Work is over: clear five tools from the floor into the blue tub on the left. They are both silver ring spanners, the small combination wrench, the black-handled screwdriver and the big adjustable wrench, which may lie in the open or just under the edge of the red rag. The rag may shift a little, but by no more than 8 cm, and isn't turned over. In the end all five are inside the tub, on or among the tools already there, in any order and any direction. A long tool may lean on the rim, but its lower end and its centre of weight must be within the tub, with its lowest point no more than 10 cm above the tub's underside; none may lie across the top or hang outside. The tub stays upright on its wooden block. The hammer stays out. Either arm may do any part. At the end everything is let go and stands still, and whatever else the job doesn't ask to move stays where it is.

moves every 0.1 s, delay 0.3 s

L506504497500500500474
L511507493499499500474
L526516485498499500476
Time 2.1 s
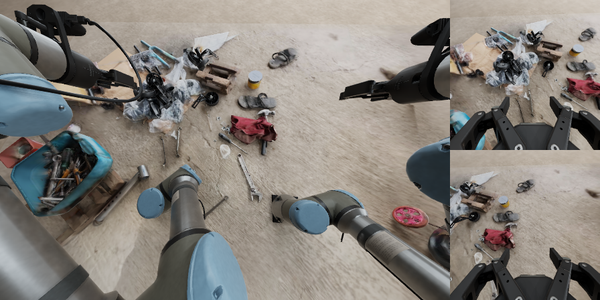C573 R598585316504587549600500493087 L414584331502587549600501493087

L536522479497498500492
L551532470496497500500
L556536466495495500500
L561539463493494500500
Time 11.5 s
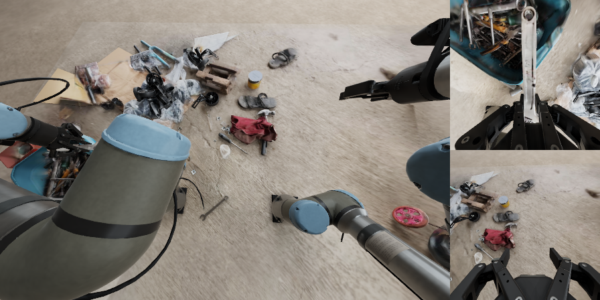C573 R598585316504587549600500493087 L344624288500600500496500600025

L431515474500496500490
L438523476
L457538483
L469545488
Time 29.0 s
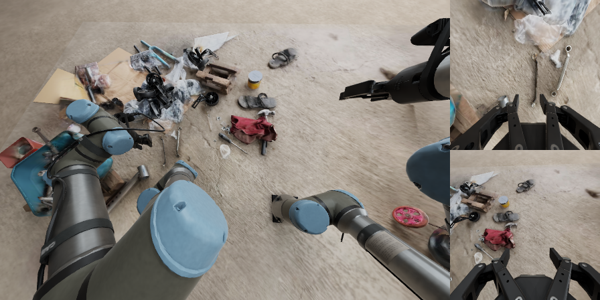C573 R598585316504587549600500493087 L394664304500600500597500526049

L505527501
L502516500
L502511500
L501505500
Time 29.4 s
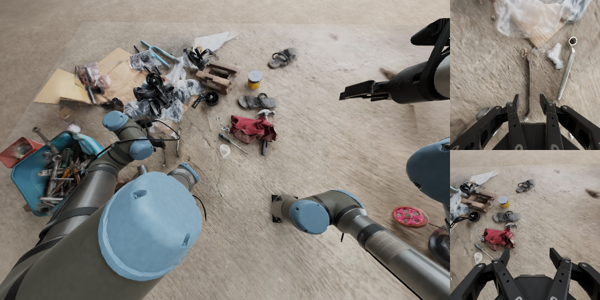C573 R598585316504587549600500493087 L398678306500600501597500525049

L501503500
L500501500
hold
hold
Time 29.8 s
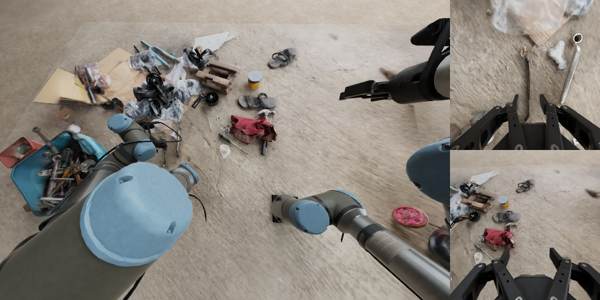C573 R598585316504587549600500493087 L399681306500600500597500525049

hold
L499507501
L497514503500501500500
L496518503
L497518502
L498514501500500500471
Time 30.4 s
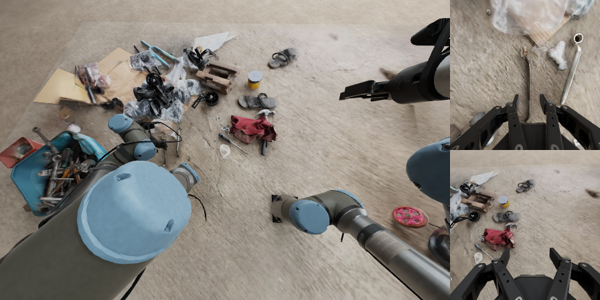C573 R598585316504587549600500493087 L398684306500600501597500524049

L499511501500500500471
L500506500500500500472
L500505500500500499488
L500501500500500499480
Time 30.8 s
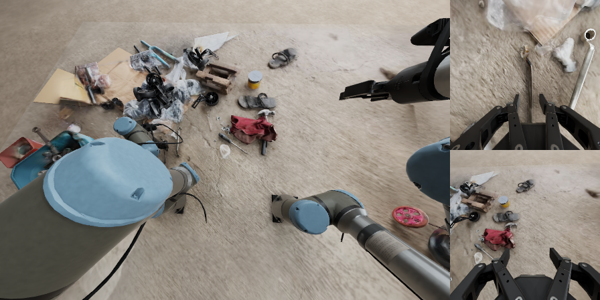C573 R598585316504587549600500493087 L397689307500600501597500524032

L500499500500500500480
L500496500500500500481
L500496500500500500488
L500491500500500500488
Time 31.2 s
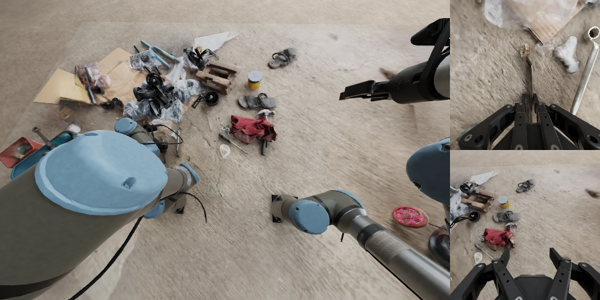C573 R598585316504587549600500493087 L397690307500600500597500524011

L499486501500500501488
L499477501
L500472501
L500472501
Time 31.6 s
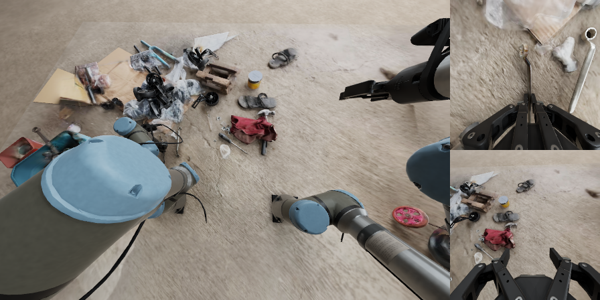C573 R598585316504587549600500493087 L397687307500600500597500524011

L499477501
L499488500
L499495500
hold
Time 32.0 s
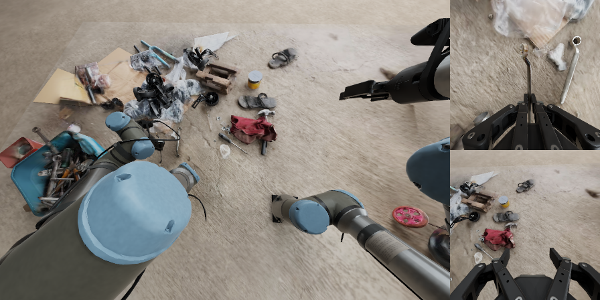C573 R598585316504587549600500493087 L398678307500600500597500524002

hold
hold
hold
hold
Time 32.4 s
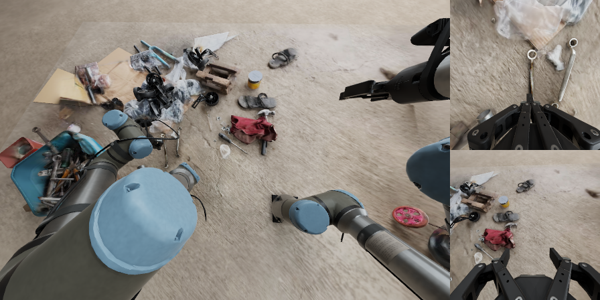C573 R598585316504587549600500493087 L397677307500600500597500524000

hold
L503507500500500500540
L505514501500500500540
L507523501500500500540
L507526501500499499532
L505524500500500499519
L503519501500500499507
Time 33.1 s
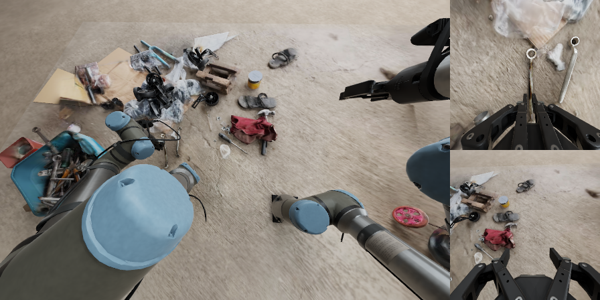C573 R598585316504587549600500493087 L399682307499600500597500524032

L501512501500500500479
L501509500500500500479
L501505500500500500480
L501504500
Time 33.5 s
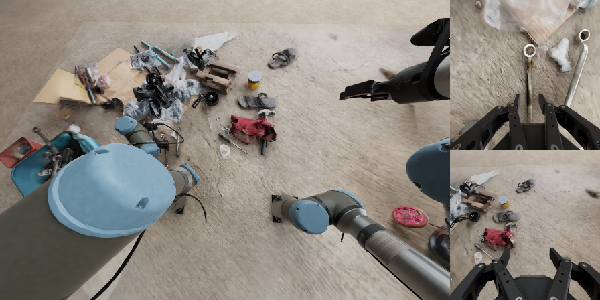C573 R598585316504587549600500493087 L400688307500600500597500524044

L500501501500500500475
L501500500500500500475
L501497500500500500477
L500496500500500500487
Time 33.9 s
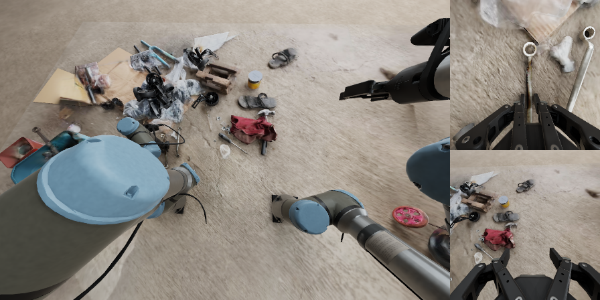C573 R598585316504587549600500493087 L400690307500600500597500524023

L500491501500500500487
L499486501500500500487
L499477501
L500471501
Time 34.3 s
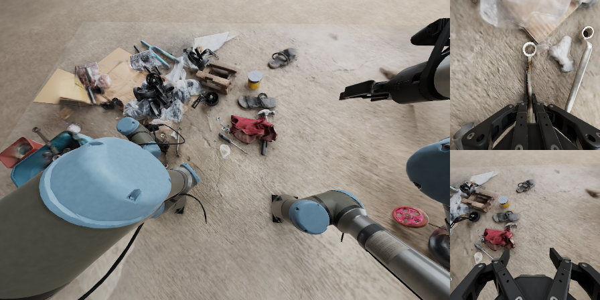C573 R598585316504587549600500493087 L400689307500600500597500524013

L499473501
L499478501
L499489500
L499494501
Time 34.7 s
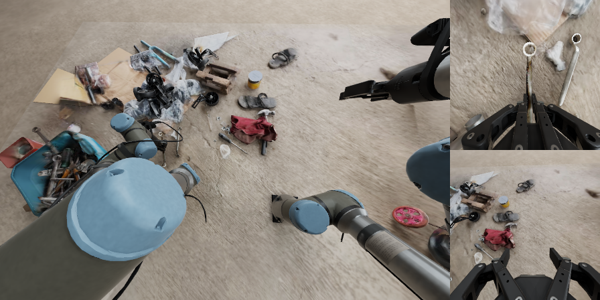C573 R598585316504587549600500493087 L400680307500600500597500524013

hold
hold
L497492500
L494485499
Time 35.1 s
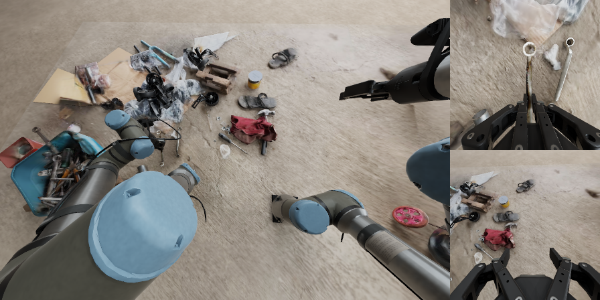C573 R598585316504587549600500493087 L400677307500600500597500524013

L485467496
L479455493
L468438489500497501490
L463433486500493501490
L456431481500487501490
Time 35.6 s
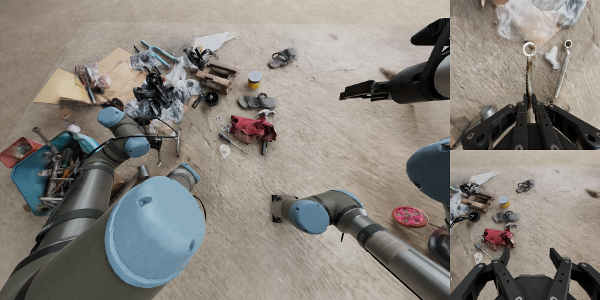C573 R598585316504587549600500493087 L396668306500600500597500524013

L455434478500483500490
L450441473500476500490
L445447470500471500490
L438460465500462500490
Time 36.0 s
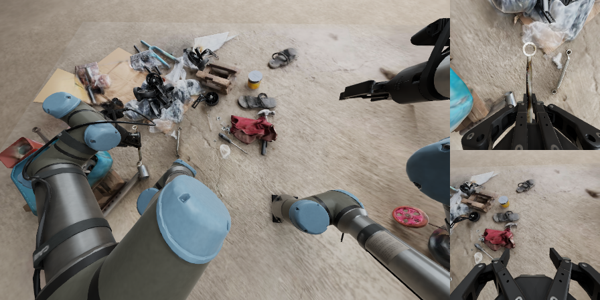C573 R598585316504587549600500493087 L379641299500600500592500540013

L434468463500457500490
L432480461501453500490
L431485461501453500490
L430493459500454500490
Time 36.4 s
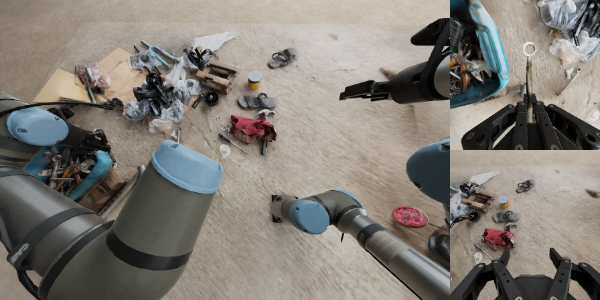C573 R598585316504587549600500493087 L360628288500600500569500573013

L428496459500456500490
L428501458500462500490
L428503458500468500490
L433512461500481500490
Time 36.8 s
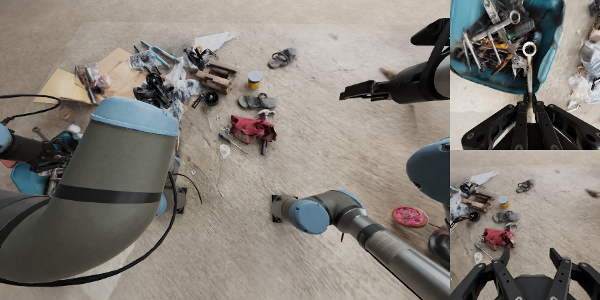C573 R598585316504587549600500493087 L335624274500600500518500598013

L438521464500491500490
L455535473
L467542481
L485547491
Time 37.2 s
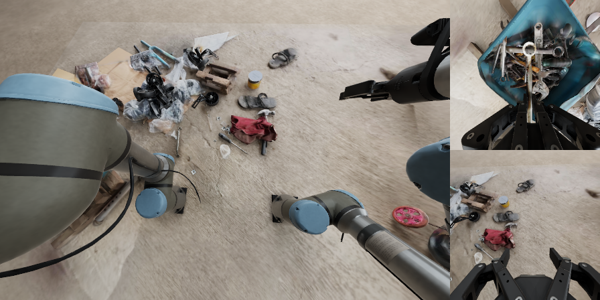C573 R598585316504587549600500493087 L308629259500600500489500599013

L493546496
L500537499
L500528500
L499517500
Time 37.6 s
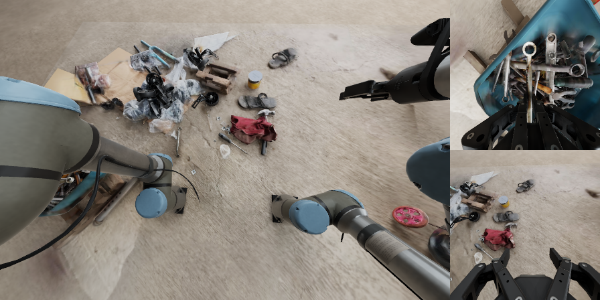C573 R598585316504587549600500493087 L302643255500600500489500599013

L500512500
L500506500500500500519
L500503500500500500519
L500500500500500500519
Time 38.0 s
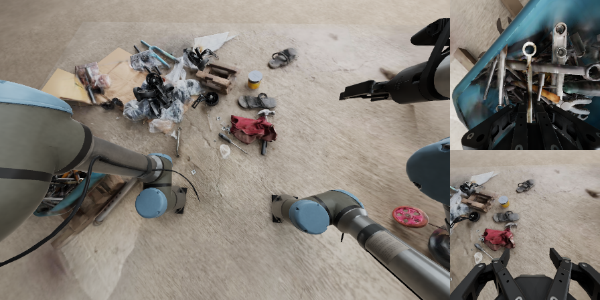C573 R598585316504587549600500493087 L302651255500600500489500599013

L500500500500500500510
hold
hold
L500493500
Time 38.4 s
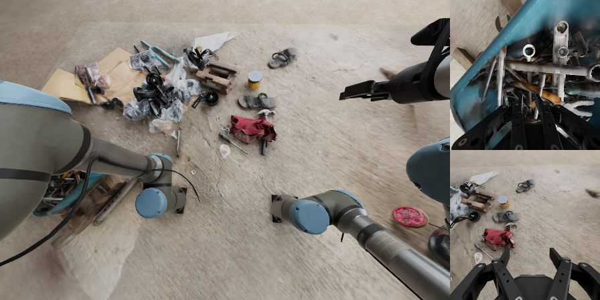C573 R598585316504587549600500493087 L302652255500600500489500599032

L500486500
L501468501
L503456501
L513451506
L522457510
L540469518500501500532
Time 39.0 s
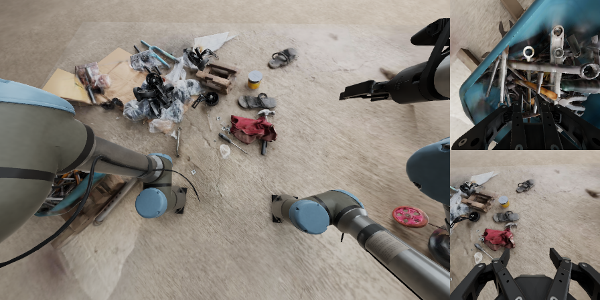C573 R598585316504587549600500493087 L303643255500600500489500599032

L552478523500502499532
L566490529500505498530
L570496531500506498518
L573500532500508498506
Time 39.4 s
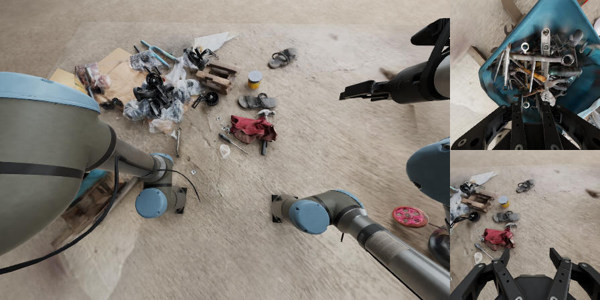C573 R598585316504587549600500493087 L315630260500600500490500599046

L574501532500508498500
L574503532500509497500
L574505532500509497500
L573507532500510496500
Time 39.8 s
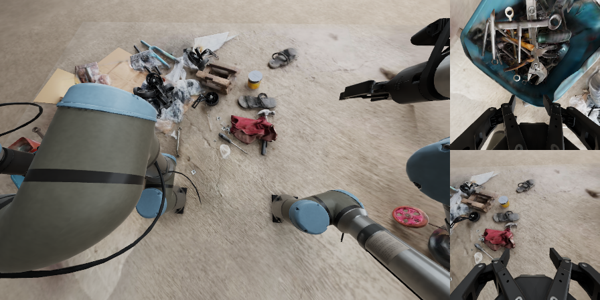C573 R598585316504587549600500493087 L344629273503600500500500600064

L573509532500511496500
L573511532500511496500
L573513532500511496500
L573515531499511496500
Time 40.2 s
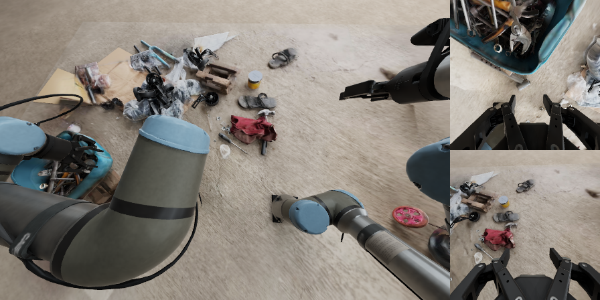C573 R598585316504587549600500493087 L367631282507600499511500599064

L572516530499512496500
L572517530499512496500
L572518530499512496500
L572518530499512496500
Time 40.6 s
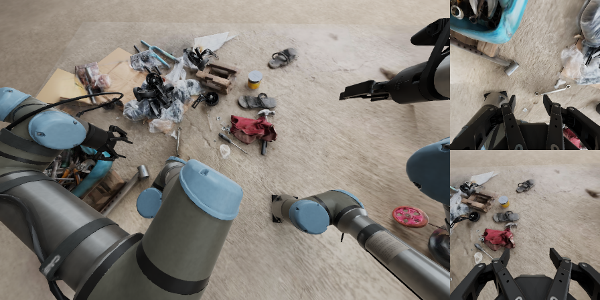C573 R598585316504587549600500493087 L393636293512599497525500597064

L572519529499511496500
L572518529499511496500
L572519529498510497500
L572519529498511497500
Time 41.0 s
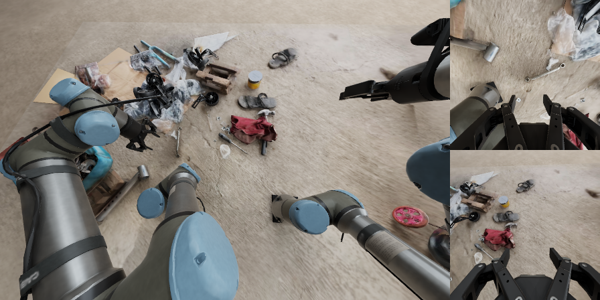C573 R598585316504587549600500493087 L419642304516599494539500592064

L572518530498510497500
L572518530499509497500
L572518530499508498500
L571522529499507498500
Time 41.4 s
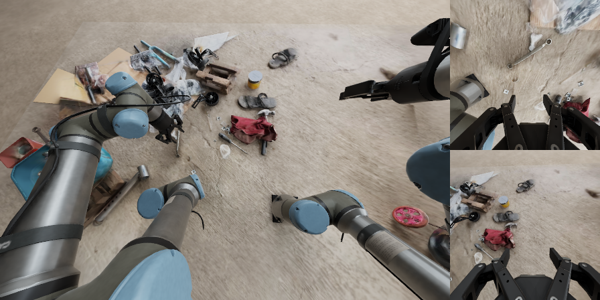C573 R598585316504587549600500493087 L444649314518598489551500586064

L570525528498507498500
L563536526499505498500
L557543524499504499500
L540546516
